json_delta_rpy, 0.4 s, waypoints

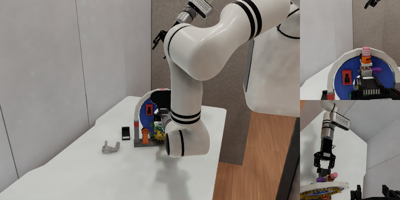R 373 -61 369, 34 72 -61, 77 17 62, 48. L 322 44 166, 39 -89 -25, -91 -40 2, 40. Camera 117 763 515, 32 -88 -37, -94 -34 0

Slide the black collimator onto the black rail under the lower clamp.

{"right": {"position": {"x": 0.0, "y": -0.1, "z": 0.0}, "rotation": {"roll": -0.1, "pitch": 0.0, "yaw": -0.1}, "grip": 0.77}, "left": {"position": {"x": 4.2, "y": -6.4, "z": 0.9}, "rotation": {"roll": 0.0, "pitch": -0.1, "yaw": 0.1}, "grip": 0.00}}
